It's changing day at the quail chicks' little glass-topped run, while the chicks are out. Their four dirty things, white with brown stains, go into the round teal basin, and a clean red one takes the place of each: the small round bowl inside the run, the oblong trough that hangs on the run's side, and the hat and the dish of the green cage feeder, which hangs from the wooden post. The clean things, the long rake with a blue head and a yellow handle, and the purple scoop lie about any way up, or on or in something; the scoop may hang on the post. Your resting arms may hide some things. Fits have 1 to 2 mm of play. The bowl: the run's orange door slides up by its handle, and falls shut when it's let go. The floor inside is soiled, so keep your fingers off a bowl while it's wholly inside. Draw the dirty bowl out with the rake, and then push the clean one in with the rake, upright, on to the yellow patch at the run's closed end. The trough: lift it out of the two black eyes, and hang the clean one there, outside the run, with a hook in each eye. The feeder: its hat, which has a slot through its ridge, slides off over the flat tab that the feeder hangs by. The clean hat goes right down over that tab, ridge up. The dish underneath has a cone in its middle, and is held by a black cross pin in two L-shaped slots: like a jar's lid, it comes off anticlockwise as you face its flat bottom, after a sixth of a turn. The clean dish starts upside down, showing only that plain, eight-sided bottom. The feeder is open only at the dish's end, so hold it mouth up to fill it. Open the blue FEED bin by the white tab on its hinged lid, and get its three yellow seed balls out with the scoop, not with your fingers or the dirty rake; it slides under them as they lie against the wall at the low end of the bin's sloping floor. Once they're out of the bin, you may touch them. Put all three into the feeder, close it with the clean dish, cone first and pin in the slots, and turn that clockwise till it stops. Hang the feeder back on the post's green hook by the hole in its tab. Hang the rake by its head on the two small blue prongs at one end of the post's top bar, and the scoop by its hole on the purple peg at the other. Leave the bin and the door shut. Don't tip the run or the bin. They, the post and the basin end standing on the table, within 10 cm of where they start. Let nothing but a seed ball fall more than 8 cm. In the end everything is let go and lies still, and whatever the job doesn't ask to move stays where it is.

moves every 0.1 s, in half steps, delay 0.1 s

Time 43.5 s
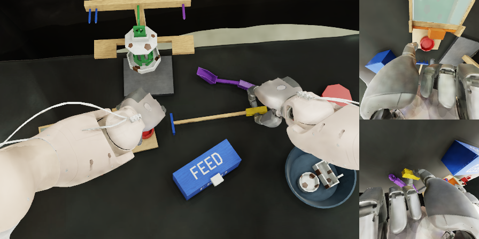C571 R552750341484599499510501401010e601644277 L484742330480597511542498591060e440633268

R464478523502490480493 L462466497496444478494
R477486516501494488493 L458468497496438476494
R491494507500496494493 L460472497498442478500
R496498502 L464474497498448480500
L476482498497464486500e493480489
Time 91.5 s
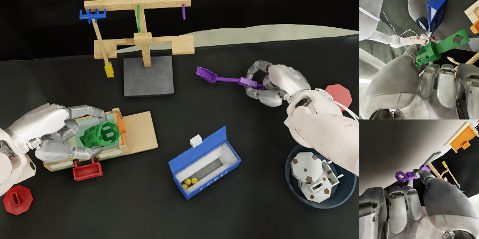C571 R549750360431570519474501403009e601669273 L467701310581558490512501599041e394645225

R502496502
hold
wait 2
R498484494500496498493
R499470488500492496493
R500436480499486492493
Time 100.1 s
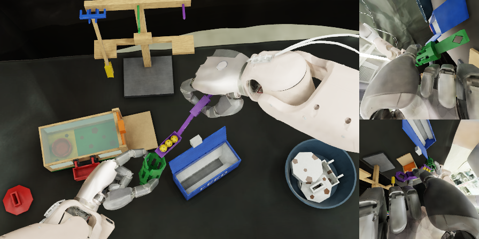C571 R516702325481598489566505425009e603625271 L491728298594528518476521595041e400667231

R491496485515500483493
R491492487513500485493
R493490489511500487493
R493488491513500489493
R493486491513500489493
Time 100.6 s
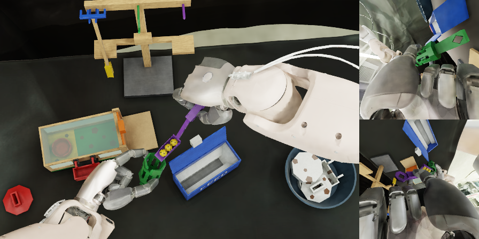C571 R514700322493600501567506426009e601621270 L491728298594528518476521595041e400667231

R493486491511500487493
R491488491511500487493
R491488491513500489493
R493486491513500489493
R491488489513500487493
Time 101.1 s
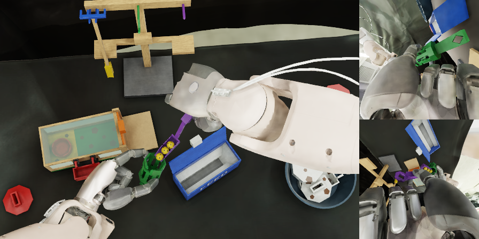C571 R512696320504599513567507426009e597615269 L491728298594528518476521595041e400667231

R489488489513500487493
R487488487513500487493
R487488487513500485493
R487488487513500485493
R487488485513500487493
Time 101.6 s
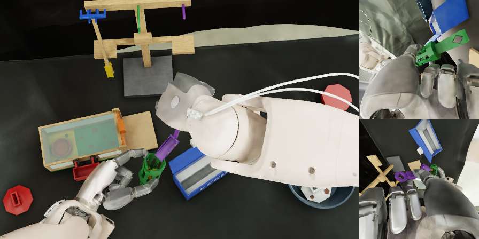C571 R508693317517595526568508427009e591610269 L491728298594528518476521595041e400667231

R491492489511500491493
R494494494507500493493
R498496496
hold
hold
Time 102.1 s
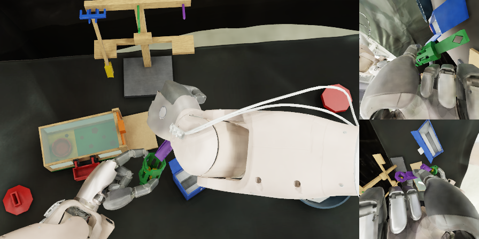C571 R507691315523592532569508428009e586607268 L491728298594528518476521595041e400667231

hold
R502488502502500496493
R504474502506500494493
R503472514507504493493
R504472524507506491493
R502494552507510489493
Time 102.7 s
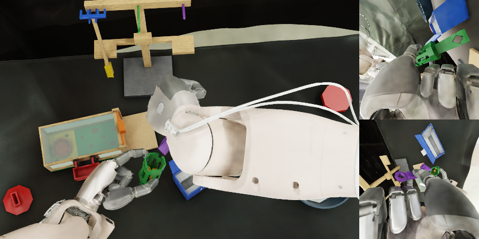C571 R507686317528589535568508427009e583605268 L491728298594528518476521595041e400667231

R498516578505514486493e434502519
R497526592503516482493e420514526
R496528602505516482493
R496532602505516482493
R496532600503518482493
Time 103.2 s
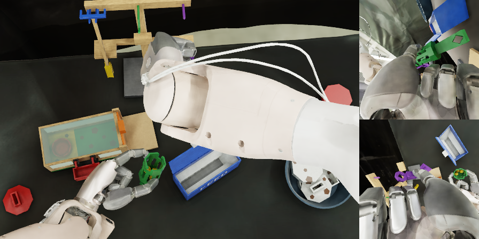C571 R507691344548581534555502417009e566611274 L491728298594528518476521595041e400667231

R495524584503512488493
R495516566502506494493e466558523
R496508546e486546519
R498506528
R499502514
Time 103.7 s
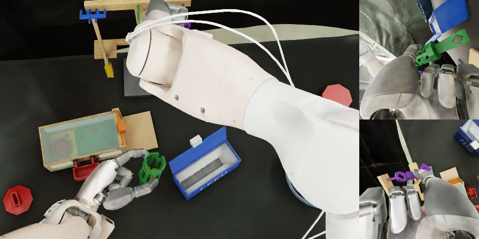C571 R506694360555577532550501413009e555622279 L491728298594528518476521595041e400667231

hold
hold
hold
R500500504
R499498508500498500493
R499500512
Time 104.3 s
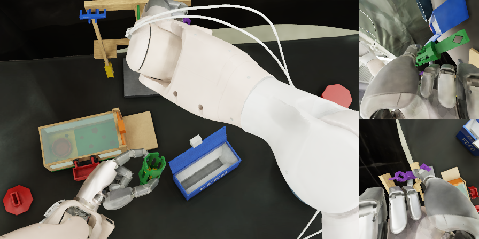C571 R506694362555577532550501413009e554624280 L491728298594528518476521595041e400667231

R499502514e503522508
R499504516e503528510
R501506516
R499506514
R499504514
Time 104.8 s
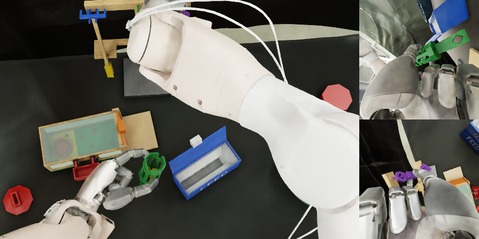C571 R506695366555577532550501414009e554628281 L491728298594528518476521595041e400667231

R499506508
R500506502e507518507
R500504502e509516507
hold
hold
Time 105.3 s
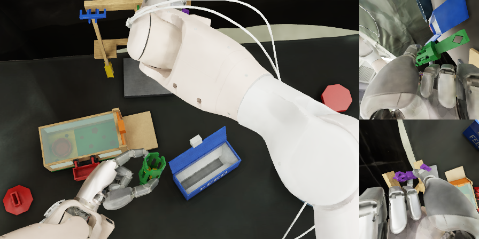C571 R506696368555577533551501414009e554631282 L491728298594528518476521595041e400667231

hold
R500500498498500500524
R498498498498500500524
R498498500500500500515
hold
hold
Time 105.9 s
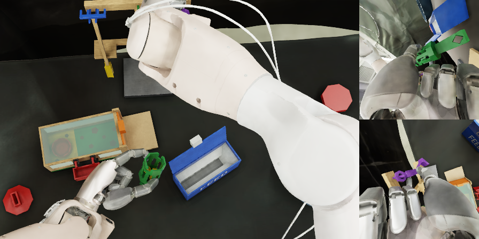C571 R505696367555577532551500414028e553631282 L491728298594528518476521595041e400667231

hold
hold
hold
hold
hold
